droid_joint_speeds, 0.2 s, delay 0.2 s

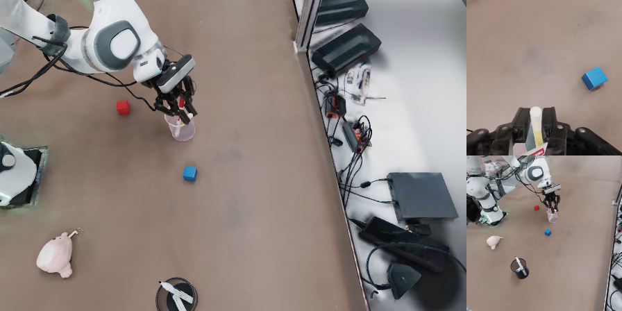R joints 20 10 -3 -135 -52 152 101, 551 117 120, 36 -28 -89, -63 -78 0, 14. Camera 648 -402 863, 3 45 -89, 100 -7 0

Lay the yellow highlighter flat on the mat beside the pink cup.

[-0.06, -0.26, -0.04, 0.20, 0.52, -0.29, -0.70, 1.00]
